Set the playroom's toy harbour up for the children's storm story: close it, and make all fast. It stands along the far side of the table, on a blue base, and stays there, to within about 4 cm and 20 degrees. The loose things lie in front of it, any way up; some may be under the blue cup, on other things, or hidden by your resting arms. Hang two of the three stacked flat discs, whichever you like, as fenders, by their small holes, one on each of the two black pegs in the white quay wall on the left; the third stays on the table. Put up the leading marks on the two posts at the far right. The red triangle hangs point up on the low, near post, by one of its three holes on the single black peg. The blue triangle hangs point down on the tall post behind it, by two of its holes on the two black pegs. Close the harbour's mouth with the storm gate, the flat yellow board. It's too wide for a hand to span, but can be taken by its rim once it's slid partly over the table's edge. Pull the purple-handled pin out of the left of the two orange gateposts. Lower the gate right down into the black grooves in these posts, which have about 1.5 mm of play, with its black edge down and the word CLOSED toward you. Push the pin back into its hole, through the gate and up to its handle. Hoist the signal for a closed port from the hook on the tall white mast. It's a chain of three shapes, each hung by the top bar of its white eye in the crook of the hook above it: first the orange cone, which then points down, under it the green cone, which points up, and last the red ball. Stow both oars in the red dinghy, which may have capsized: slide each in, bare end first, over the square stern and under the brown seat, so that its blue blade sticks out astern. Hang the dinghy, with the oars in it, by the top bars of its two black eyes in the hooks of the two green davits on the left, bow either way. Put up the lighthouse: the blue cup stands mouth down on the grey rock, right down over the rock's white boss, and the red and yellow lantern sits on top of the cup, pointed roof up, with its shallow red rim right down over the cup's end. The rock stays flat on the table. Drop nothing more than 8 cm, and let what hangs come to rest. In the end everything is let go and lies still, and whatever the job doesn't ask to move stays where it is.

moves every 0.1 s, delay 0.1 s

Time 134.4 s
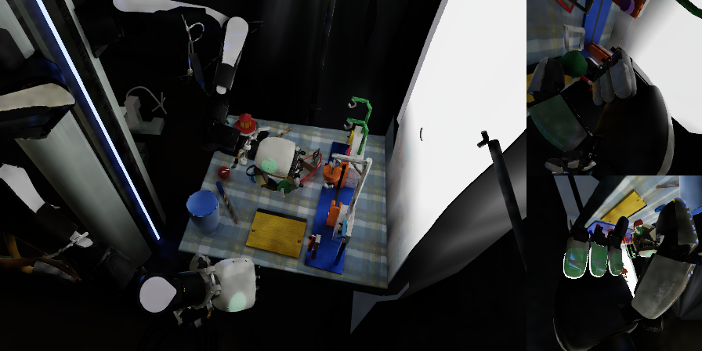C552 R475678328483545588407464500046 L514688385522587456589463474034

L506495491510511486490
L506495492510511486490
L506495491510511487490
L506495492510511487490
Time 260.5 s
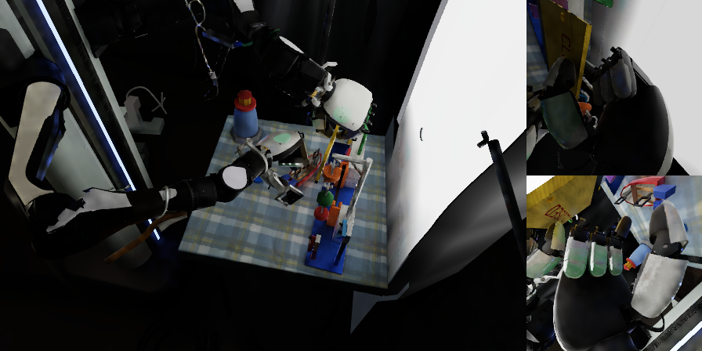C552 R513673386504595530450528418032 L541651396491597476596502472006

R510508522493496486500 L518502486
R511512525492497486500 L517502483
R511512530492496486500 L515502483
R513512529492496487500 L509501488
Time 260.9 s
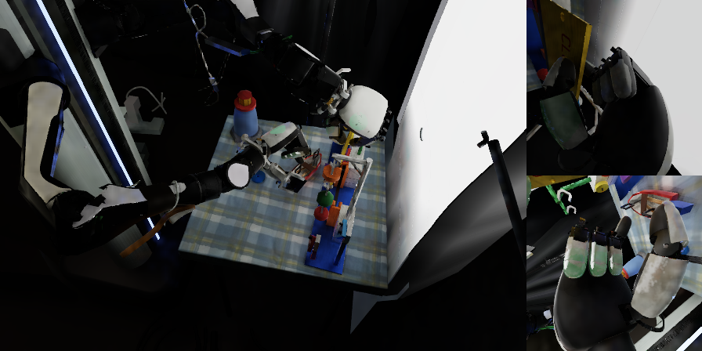C552 R519675393525595520460529413032 L548651391491597476596502472006

R515512528491496487500 L503501494
R519512522490497486500
R519512519491498488500
R512510514495499493500
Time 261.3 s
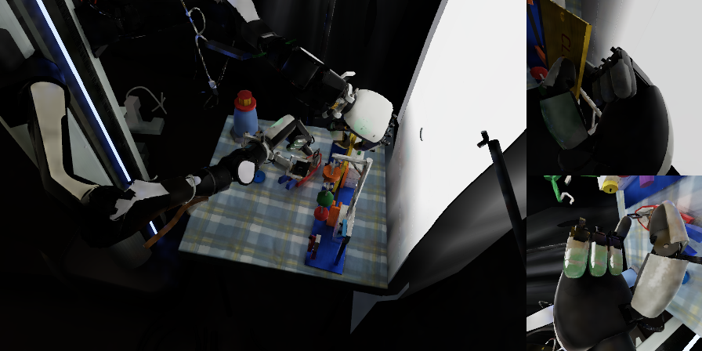C552 R526678401546589508470524408032 L549652389491597476596502472006

R510508512495500494500
R511507509494500493500
R509507507495500495500
R507508504497500498500
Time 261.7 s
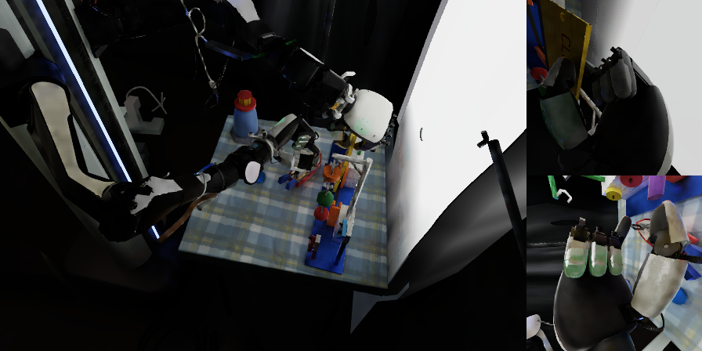C552 R532680404556583501473519406033 L550652389491597476596502472006

R506507501
R507506499
R507505499
R506504499
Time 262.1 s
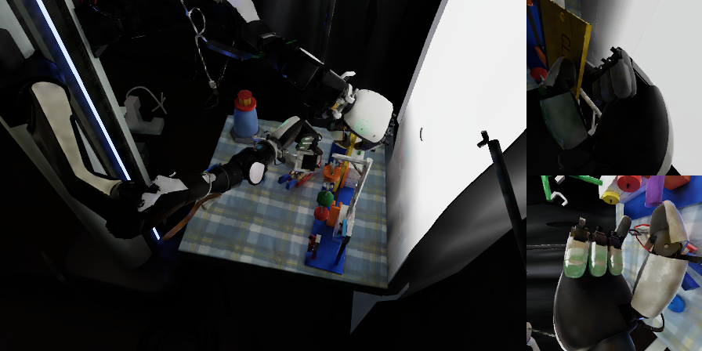C552 R535682404556583500473518405033 L550652389491597476596502472006

R506504499
R503503499
R501502500
hold
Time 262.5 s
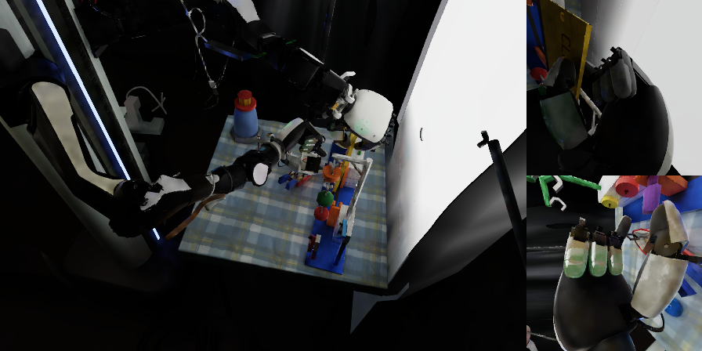C552 R536682404556583500473518405033 L550652389491597476596502472006

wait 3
R505505499500499498500 L500500499498498499499
R508507498 L500501499497497498499
R509508497 L499502500497497498499
R508506498500500499500 L499502501497497499499
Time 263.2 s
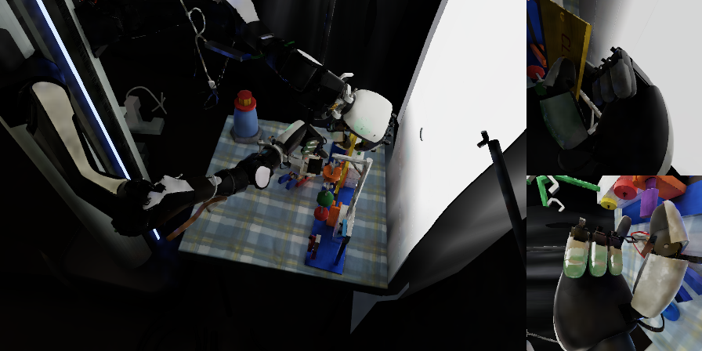C552 R538685403558582500474518405033 L549652388494596472597499475006

R507504499 L500502502497496499499
R505504500 L500501502498496499499
R505504499 L500502502498496498499
R506504499 L499502500497496498499
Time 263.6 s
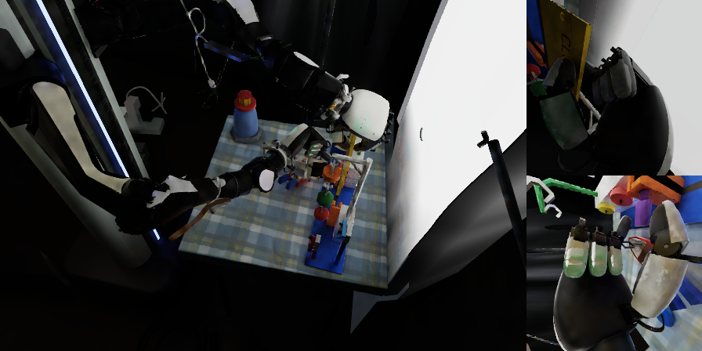C552 R540686403558581500474519405033 L549652388497595469598497480006

R506504499 L499502501497497498499
R504502500
L500500502
R500500501500500500471
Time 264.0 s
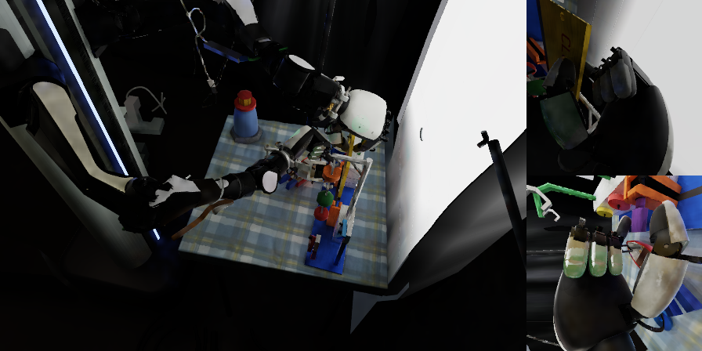C552 R542687402559581500474519405033 L549653388500594466598494483006

R500500501500500500471
R500500500500500500481
R500500500500500500493
R500500500500500500493
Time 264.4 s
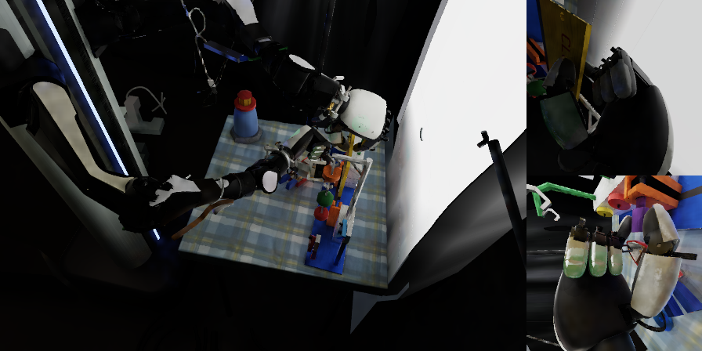C552 R542687402559581500474519405018 L549653388500594466598494483006

R500500500500500500493
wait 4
R494500502 L500502500
R489500503 L500505500
R486500504 L500506500
R487500505 L500507501
R489500503 L500506501
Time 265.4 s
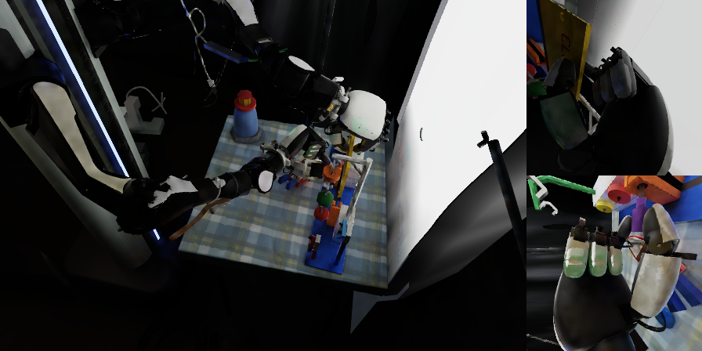C552 R539687403559581500474518405018 L549654388500594466598494483006

R493500502 L500503500
R493500502 L500503500
R493499502 L500504500
R491499502 L500505500
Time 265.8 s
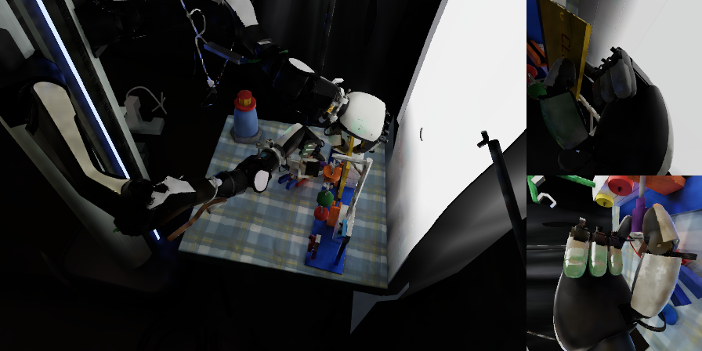C552 R536687405559581501475519405018 L549655388500594466598494483006

R492500501 L500505500501500501499
R495500499 L500503500
R498500498 L499502499
R500500498
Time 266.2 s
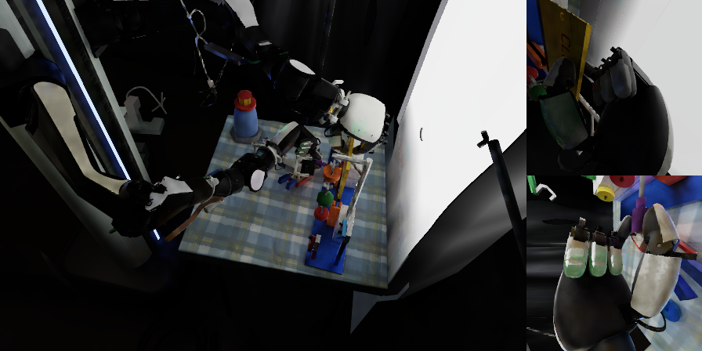C552 R534687405558581501475519405018 L549656389500594466598494484006

hold
hold
hold
hold
hold
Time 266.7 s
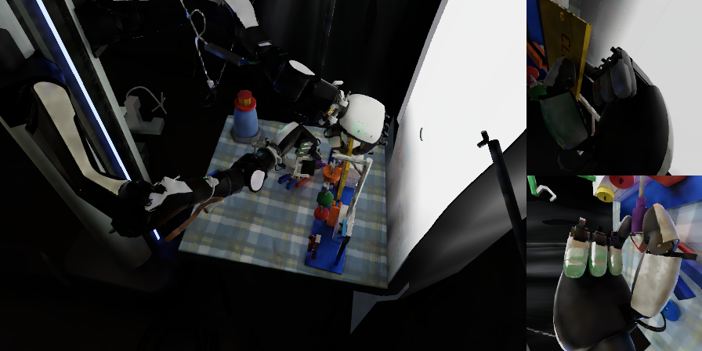C552 R534687405558581500474519405018 L549656388499594466598495483006

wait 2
R496498496 L501501501
R492496492 L501502501
R490496488 L501503501
R491497488 L501502501
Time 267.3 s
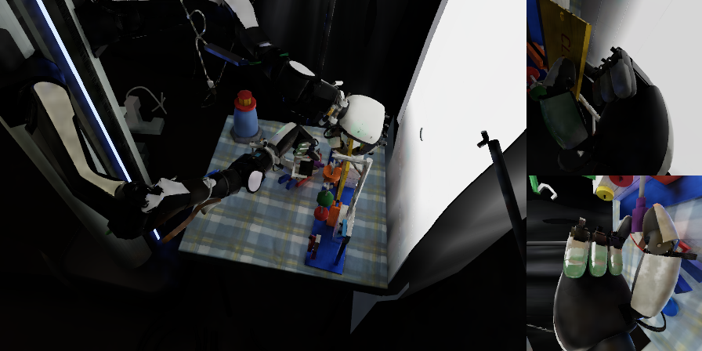C552 R532686404558581501475519405018 L549657389499594466598495483006

R492497489 L501501501
R496498494
R497498496
R496498495
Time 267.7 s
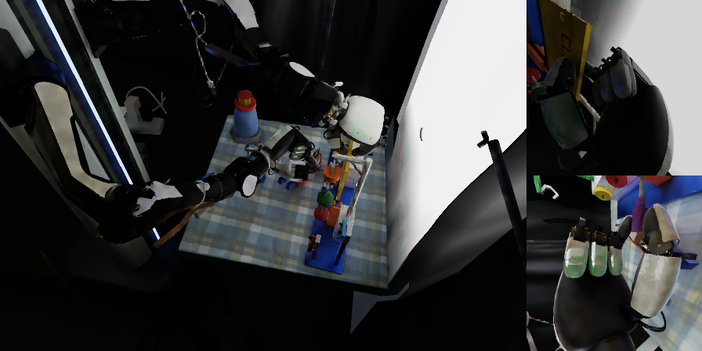C552 R530686400558581500474518405018 L549658389499594466598495483006

R494498495
R494498494
R495498494
R498499496
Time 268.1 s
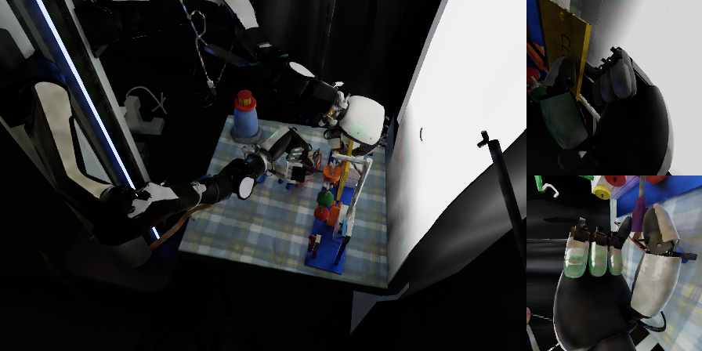C552 R528685399558581500474518405018 L549657389499594466598495483006

hold
hold
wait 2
L500502500499500500499
L500504501
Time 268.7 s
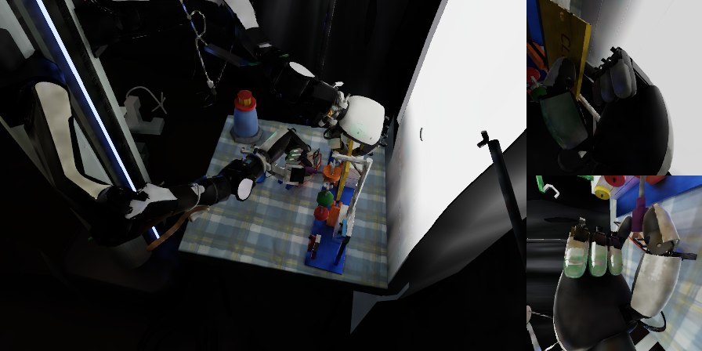C552 R527685398558581500474519405018 L549658388499594466598495483006

L501506502
L500506502
L500506501
L500505501
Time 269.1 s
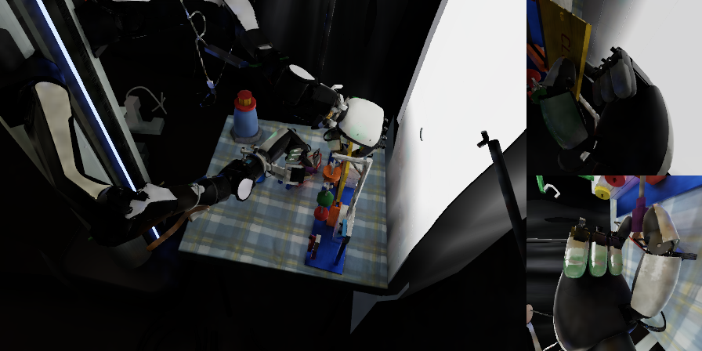C552 R527685398558581500474519405018 L549660389499594465598494483006

L500504502
L501503504
L501502504
L501502505
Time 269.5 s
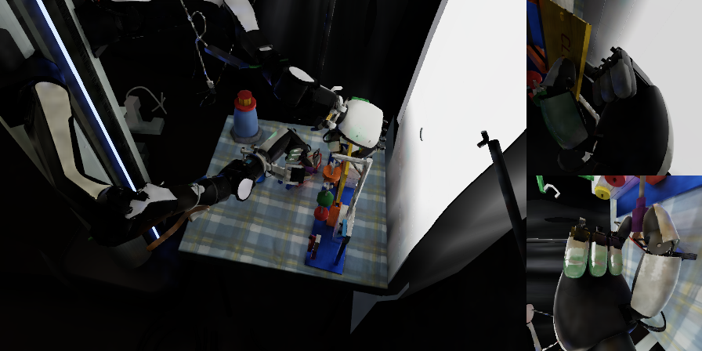C552 R527685398558581500474519405018 L549661389499594465598494483006

L501502503501499499499
L500503501
L499503499503500499499
L499503499504500499499
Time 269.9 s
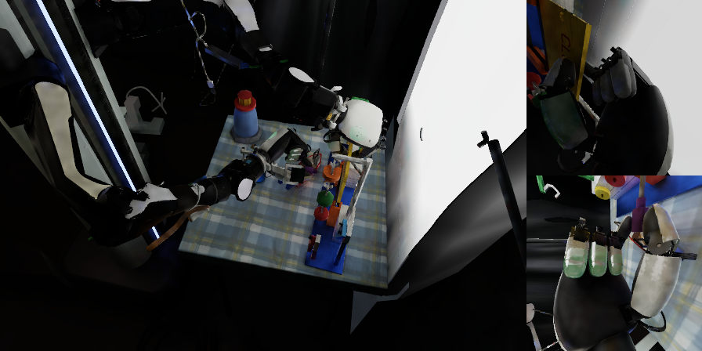C552 R527685398558581500474519405018 L550661389500594465598494484006

L499504498504500499499
L500504498504499499499
L500503498504499499499
L499503497504500499499
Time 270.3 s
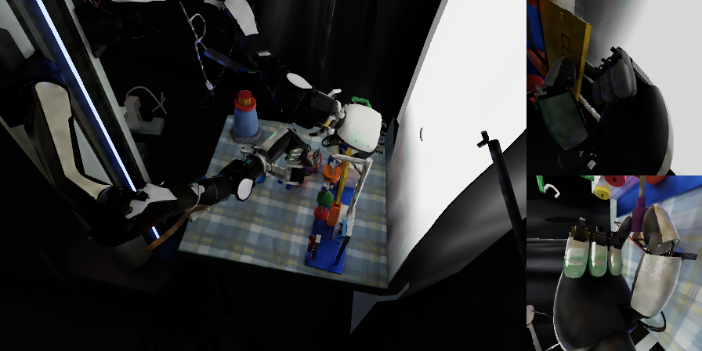C552 R527685398558581500474519405018 L549663388501595470598493483006

L499505498
L499507499
L500508500
L500509501
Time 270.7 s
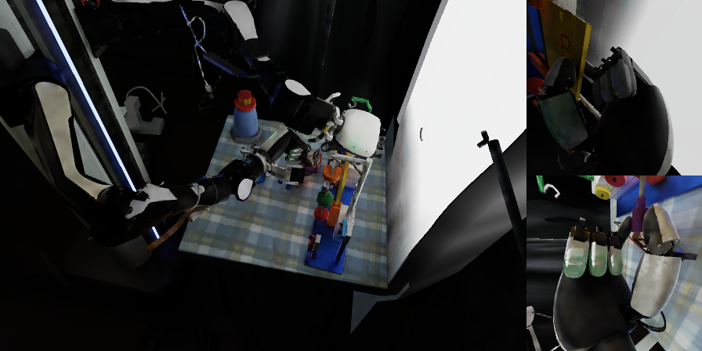C552 R527685398558581500474519405018 L549665388502596472598493483006

L500509500
L500506500
L500506500
L500507500
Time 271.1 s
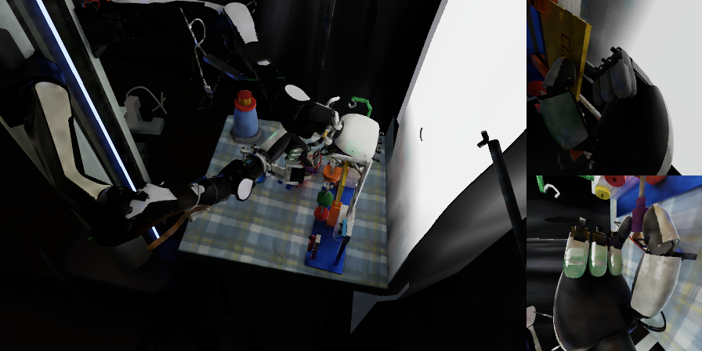C552 R527685398558581500474519405018 L549668388502596472598493483006

L500508500
L500508500
L500508500
L499509500
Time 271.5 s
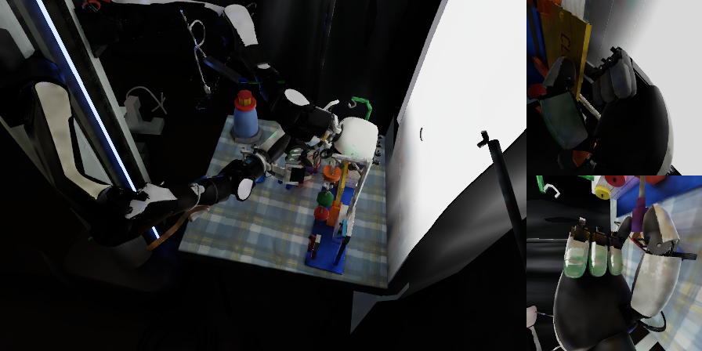C552 R527685398558581500474519405018 L549670388502596473598493483006

L499506500
L499506500
L500507500
L500508500
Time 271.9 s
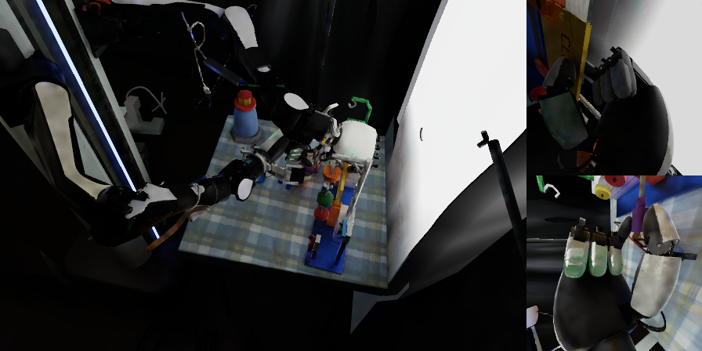C552 R527685398558581500474519405018 L549672388502596473598493483006

L500508500
L500508500
L499508501
L499506501
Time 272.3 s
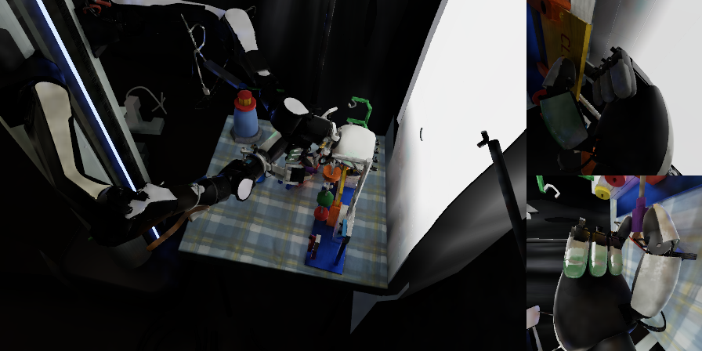C552 R527685398558581500474519405018 L549676388502596473598493483006

L500506501
L500507500
L500508500
L500508500
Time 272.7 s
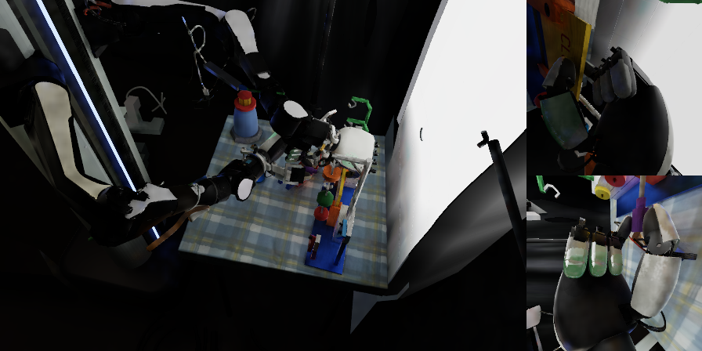C552 R527685398558581500474519405018 L549678388502596472598493483006

L500509500
L499509501
L499506501
L500503501
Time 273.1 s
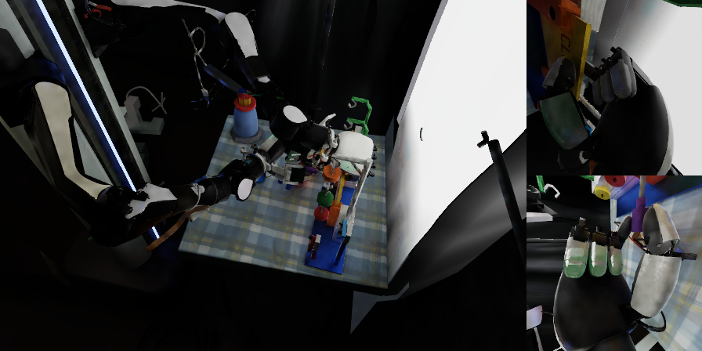C552 R527685398558581500474519405018 L549680388502596473598493483006

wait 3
L500501500500499500518
L500501500500499500518
L500501500500500500512
L499500500501500500508
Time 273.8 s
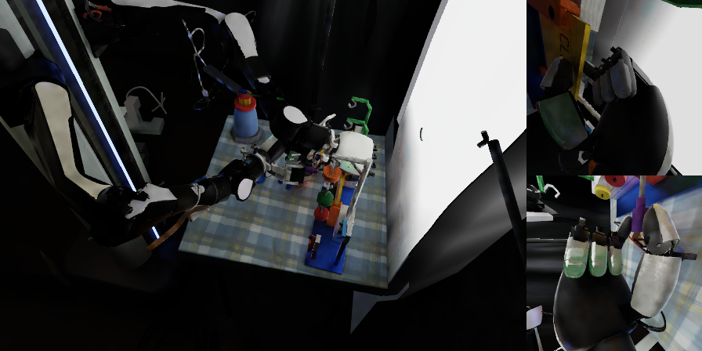C552 R527685398558581500474519405017 L550680387503596472598492483010

L499500500501500500506
L499500500500500500505
L499500500500500500505
L500500500500500500505
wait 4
L500488501
L501477502
